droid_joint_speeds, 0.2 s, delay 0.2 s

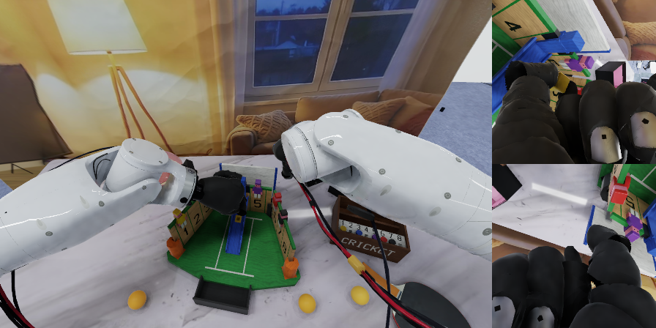R joints -30 -56 21 -96 -46 39 56, 551 -111 226, -1 0 -100, -94 34 1, 23, tips -54 -114 190, -44 -146 199, -50 -116 104, -25 -109 113, -14 -106 107. L joints 37 -51 -21 -87 129 -33 35, 516 32 175, 59 -11 -80, -13 -99 3, 14, tips -16 125 205, -5 135 201, -23 116 122, -2 109 119, 11 106 111. Camera 164 -9 619, 72 1 -69, 0 -100 -2

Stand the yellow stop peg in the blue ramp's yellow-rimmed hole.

[-0.01, 0.00, 0.01, 0.00, -0.01, 0.00, 0.00, 0.73, 0.000, 0.000, 0.000, 0.000, 0.000, 0.000, 0.000, 0.000, 0.000, 0.000, 0.000, 0.000, 0.000, 0.000, 0.000, 0.00, -0.06, 0.06, 0.08, 0.08, 0.07, 0.02, 1.00, 0.000, 0.000, 0.000, 0.000, 0.000, 0.000, 0.000, 0.000, 0.000, 0.000, 0.000, 0.000, 0.000, 0.000, 0.000]
